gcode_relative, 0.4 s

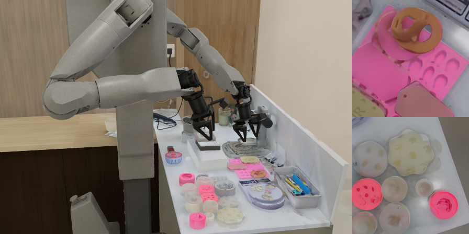R 255 -381 346, 39 -14 -91, -34 -94 0, 89. L 522 -59 178, 18 -28 -94, -83 -55 1, 89. Base. Camera -89 -1742 918, 15 93 -34, 99 -16 0

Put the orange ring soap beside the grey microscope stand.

T2 G91 G1 X13.9 Y-18.1 Z-38.7 A4.0 B1.7 C-9.3 S88.7
